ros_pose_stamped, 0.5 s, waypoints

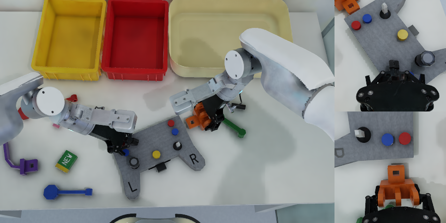R 478 -120 31, -11 24 -96, 91 42 0, 60. L 395 67 49, -10 -70 -71, -99 15 0, 0. Camera 162 5 857, 37 -3 -93, 2 -100 3
right_pose: {position: {x: 0.4781, y: -0.1196, z: 0.0313}, orientation: {x: -0.535, y: -0.834, z: -0.070, w: 0.113}}
right_gripper: {position: 0.0601}
left_pose: {position: {x: 0.3946, y: 0.0671, z: 0.0489}, orientation: {x: 0.604, y: -0.699, z: 0.251, w: 0.290}}
left_gripper: {position: 0.0000}

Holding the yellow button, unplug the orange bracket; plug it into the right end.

right_pose: {position: {x: 0.4719, y: -0.1037, z: 0.0313}, orientation: {x: -0.535, y: -0.835, z: -0.069, w: 0.114}}
right_gripper: {position: 0.0189}
left_pose: {position: {x: 0.3885, y: 0.0710, z: 0.0349}, orientation: {x: 0.600, y: -0.702, z: 0.249, w: 0.293}}
